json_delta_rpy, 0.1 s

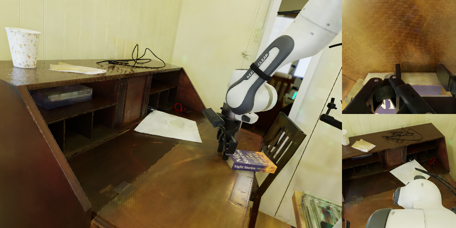R 391 -237 -2, -4 -1 -100, 53 -85 -1, 57. Camera 349 596 410, 31 -89 -34, -90 -39 19

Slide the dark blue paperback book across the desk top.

{"arm": {"position": {"x": 1.6, "y": 1.4, "z": 7.2}, "rotation": {"roll": -0.1, "pitch": 0.2, "yaw": -0.1}}}
